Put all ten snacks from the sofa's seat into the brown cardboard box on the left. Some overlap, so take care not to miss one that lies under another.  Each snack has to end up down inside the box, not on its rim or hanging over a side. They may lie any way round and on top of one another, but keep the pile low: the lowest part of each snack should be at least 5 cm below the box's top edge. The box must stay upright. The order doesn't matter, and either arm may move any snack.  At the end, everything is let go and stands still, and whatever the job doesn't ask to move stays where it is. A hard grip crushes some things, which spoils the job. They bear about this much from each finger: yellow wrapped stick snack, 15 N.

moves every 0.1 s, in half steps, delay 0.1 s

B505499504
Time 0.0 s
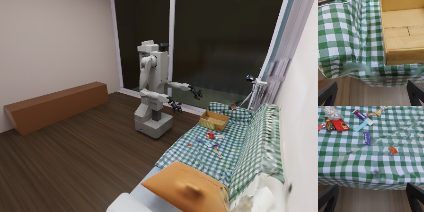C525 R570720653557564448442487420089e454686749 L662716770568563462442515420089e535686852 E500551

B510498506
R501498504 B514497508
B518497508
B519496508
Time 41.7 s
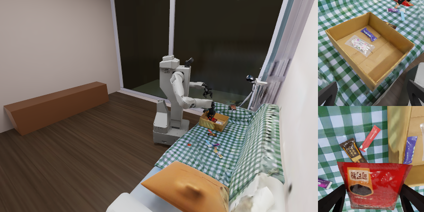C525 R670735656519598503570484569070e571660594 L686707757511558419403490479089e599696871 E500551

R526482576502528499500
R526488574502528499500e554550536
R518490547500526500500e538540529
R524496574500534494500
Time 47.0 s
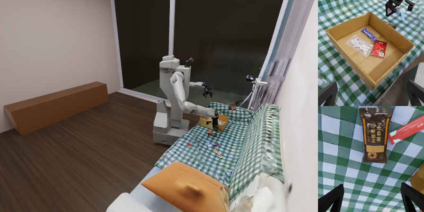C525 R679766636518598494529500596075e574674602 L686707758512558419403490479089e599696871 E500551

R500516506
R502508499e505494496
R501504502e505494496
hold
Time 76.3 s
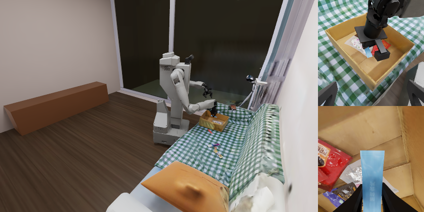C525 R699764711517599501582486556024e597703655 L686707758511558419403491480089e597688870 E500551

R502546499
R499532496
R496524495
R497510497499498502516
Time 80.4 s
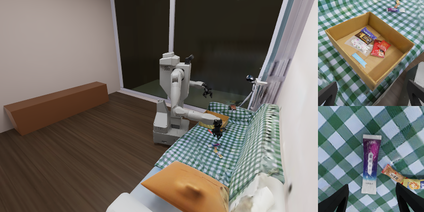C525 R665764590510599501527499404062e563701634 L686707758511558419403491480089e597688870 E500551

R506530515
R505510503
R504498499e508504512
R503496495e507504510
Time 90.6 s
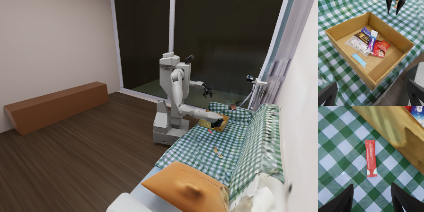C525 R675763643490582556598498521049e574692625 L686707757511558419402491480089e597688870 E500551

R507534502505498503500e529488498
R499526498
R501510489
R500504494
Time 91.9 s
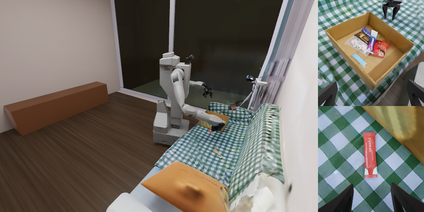C525 R675775644489582556597498523049e580693628 L686707758511558419403491480089e597688870 E500551

R486558544
R487544535e506506515
R490530524e507502508
R491522513
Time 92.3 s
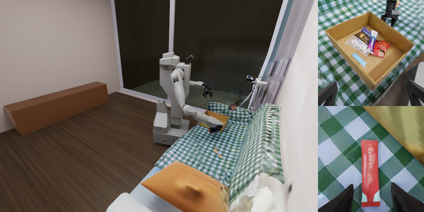C525 R672786653486581557597499525049e582696632 L686707758511558419403491480089e597688870 E500551

R502510508
R500510508
R497512503
R496512501
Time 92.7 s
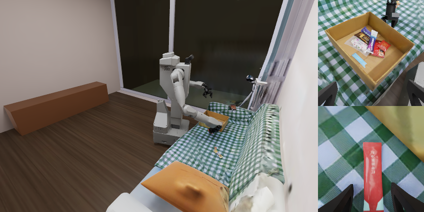C525 R673786653487581557597499525050e582696633 L686707758511558419403491480089e597688870 E500551

R500510500498500501495
R500510500498500501495
R500510500498502499490
R502510499499502498490
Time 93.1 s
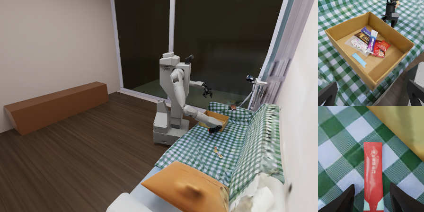C525 R672786653485581557597500526041e583696633 L686707757511558419402491480089e597688870 E500551

R502510501499502498490
R502510501499504498490
R503508503499504498490
R503508503499504496490
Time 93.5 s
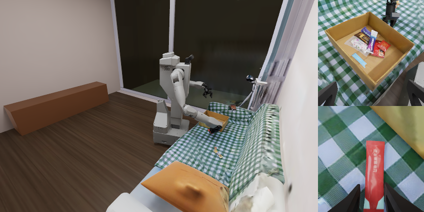C525 R672786652485581557596500527027e583696633 L686707757511558419402491480089e597688870 E500551

R506508505499504496490
R504508505499504498490
R499508504499504498495
R500508506499504498495
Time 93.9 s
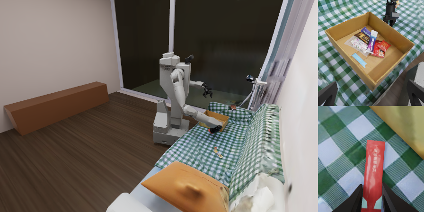C525 R672786652486581557597499526026e583696633 L686707757511558419402491480089e597688870 E500551

R499508504499504498495
R499508504498502501505
R499508504
R499480504
R499450504
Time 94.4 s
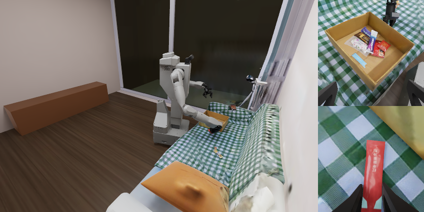C525 R673786653486581556597499524026e581696632 L686707757511558419402491480089e597688870 E500551

R497416505
R499396496
R497396490495504491500
R498398494492508481500
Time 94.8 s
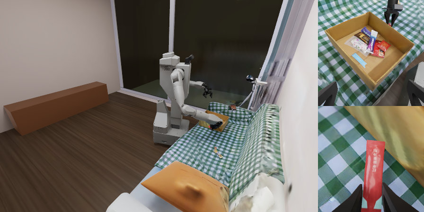C525 R674768654489582556597497524026e574693626 L686707757511558419402491480089e597688870 E500551

R492418500488512468500
R485440500486514458500e399462446
R476452503488512468500e417466458
R473454502493508483500
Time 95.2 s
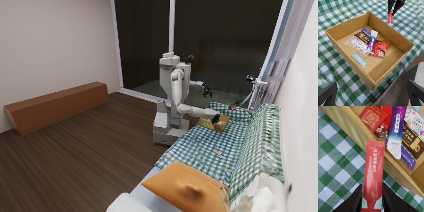C525 R675752655517585550595472516026e562687617 L686707757511558419402491480089e597688870 E500551

R492422507496510487500
R501394516498512486500
R502404535503508489500
R500436542504506493500
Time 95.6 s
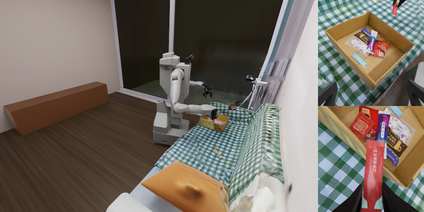C525 R676734658529583547592463509026e555683613 L686707757511558419402491480089e597688870 E500551

R505476580510508499500
R507498621516508506500
R515502656519506509500
R521498665520506513500
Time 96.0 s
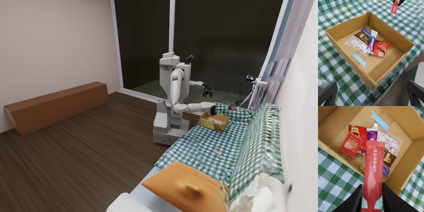C525 R677734676529581551594466500026e558688618 L686707757511558419402491480089e597688870 E500551

R528488659518506518500
R530484650514504521500
R522486596508502512500
R518492576503502512500
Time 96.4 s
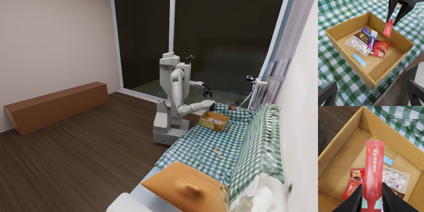C525 R681731706521578559597477495026e569698632 L686707757511558419402491480089e597688870 E500551

R514500577501504516500
R512538569500502521500
R510564562500500523500
R503608532499504517500
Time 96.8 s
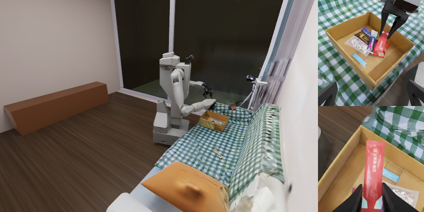C525 R683738718512580558599490493026e577703641 L686707758511558419403491480089e597688870 E500551

R503636516500508508500
R494640508501508504500
R484632509501506504500
R488594508
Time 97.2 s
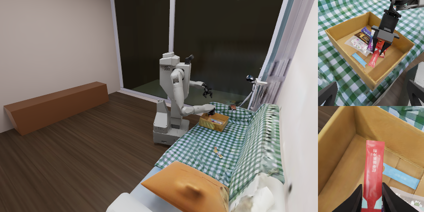C525 R684768717513581557599494487026e577707649 L686707758511558419403491480089e597688870 E500551

R493566510
R498538507
R499524504
R499512502501500502516
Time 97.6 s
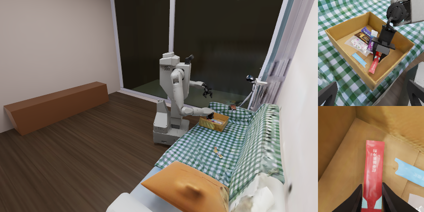C525 R683775719513581557599494487028e576709652 L686707758511558419403491480089e597688870 E500551

R498508501501500502516
R497502503500500500511
R499498502
hold
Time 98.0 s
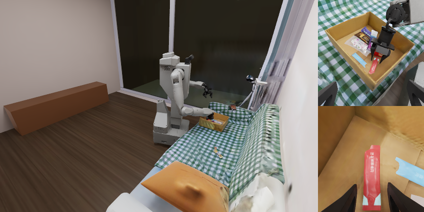C525 R683776718512581557599494487041e576709653 L686707758511558419403491480089e597688870 E500551

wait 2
R499472502
R498444501
R498424492500498500521
R500420479498498499521
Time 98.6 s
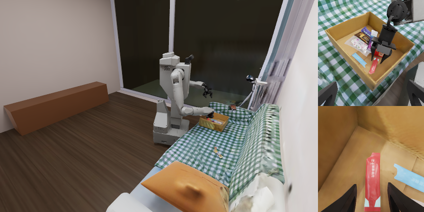C525 R682768721512581558599494489050e576708650 L686707758511558419403491480089e597688870 E500551

R498428451493498498511
R498432436493498496500
R492442417493498496500
R488452403491496496500
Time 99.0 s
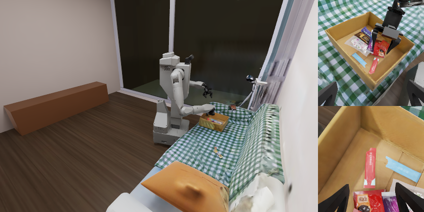C525 R682755710513583555599491490061e574704641 L686707758511558419403491480089e597688870 E500551

R485462386489494497500
R484466375488494495500
R484474359484494488500
R480482352480494483500
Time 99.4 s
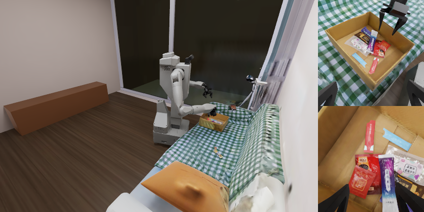C525 R680747683516587547599484497061e567694626 L686707758511558419403491480089e597688870 E500551

R476490347477494486500
R470500348477492492500
R475500349476490495500
R478498346476490497500
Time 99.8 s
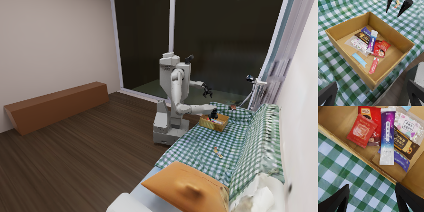C525 R676746658519591536597477506061e560685615 L686707758511558419403491480089e597688870 E500551

R478500346477488498500
R479502342477488500500
R481500343479490500500
R484498344479490500500
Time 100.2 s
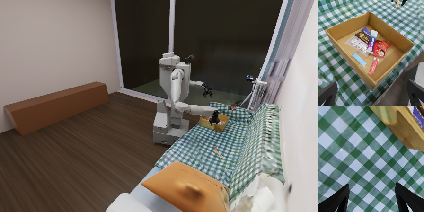C525 R671748629517595524596478518061e556675606 L686707758511558419403491480089e597688870 E500551

R482500345480490502500
R482502347482490501500
R481506349484490503500
R479510350487490504500
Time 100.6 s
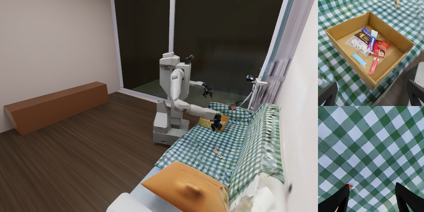C525 R667749599515598513594482529061e555668602 L686707758511558419403491480089e597688870 E500551

R481516356487490504500
R482518359488492501500
R486524373489494499500
R487528383490496501500
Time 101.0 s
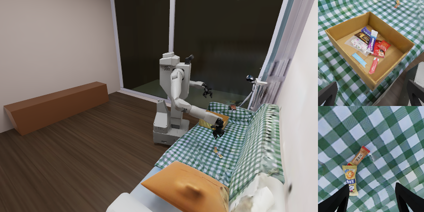C525 R663753570513599505592486537061e559666601 L686707758511558419403491480089e597688870 E500551

R488536408492496500500
R496544437
R497548461
R503546480500500500500
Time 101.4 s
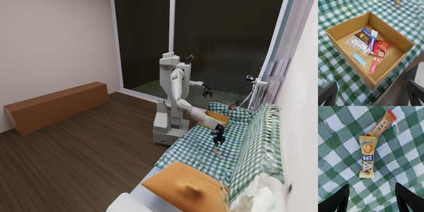C525 R660762553513599501591488539061e564668602 L686707758511558419403491480089e597688870 E500551

R505534494
R504522501e517496501
R502508501e509490495
R505494494
